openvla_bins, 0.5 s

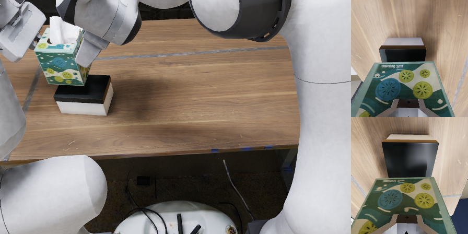R -267 -190 854, -59 49 64, -8 75 -65, 0. L -397 -206 868, 58 54 60, 8 -78 63, 0. Camera 745, -1 -64 -76

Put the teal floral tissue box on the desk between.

181 115 141 128 128 128 0 183 115 140 127 129 130 0
